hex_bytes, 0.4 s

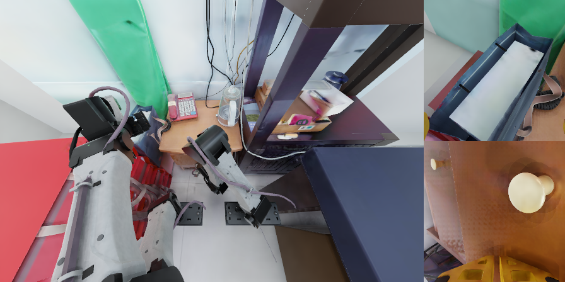R -1 681 259, -4 68 74, 1 -74 68, 3. L -316 336 278, -44 53 72, 85 0 52, 92. Camera 914, 0 85 52, 100 1 0

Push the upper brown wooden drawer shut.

7FF8538C17C37F57F7F74800800800800800800062
